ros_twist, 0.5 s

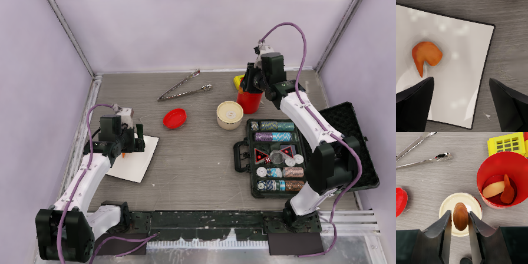R 458 -156 247, 79 29 -54, 18 -95 -24, 19. L 275 274 126, 65 -11 -75, -7 -99 9, 69. Camera -167 5 971, 50 2 -87, 0 -100 -3

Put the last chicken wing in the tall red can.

right_twist: {linear: {x: -0.004, y: -0.055, z: 0.003}, angular: {x: -0.16, y: 0.01, z: 0.02}}
right_gripper: {position: 0.000}
left_twist: {linear: {x: -0.023, y: 0.030, z: -0.016}, angular: {x: 0.09, y: -0.02, z: 0.30}}
left_gripper: {position: 0.070}
